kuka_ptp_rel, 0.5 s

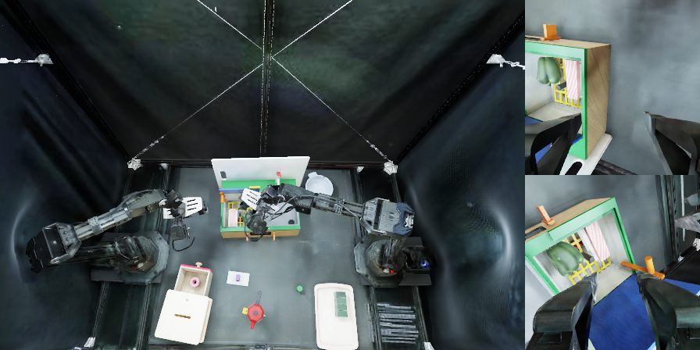R joints -19 13 -6 14 48 -99, 137 64 212, -1 58 -82, 27 79 55, 38. L joints 35 -31 43 -9 58 120, 134 237 178, 6 -35 -93, -11 93 -36, 62. Camera -219 17 1239, 44 -1 -90, 1 -100 2

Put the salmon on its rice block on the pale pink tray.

R: PTP_REL {A1 5.55, A2 19.77, A3 -24.92, A4 -15.44, A5 18.64, A6 -2.90}
R: GRIP(44.4)
L: PTP_REL {A1 -0.05, A2 -0.02, A3 0.02, A4 0.02, A5 0.00, A6 -0.06}
L: GRIP(62.4)
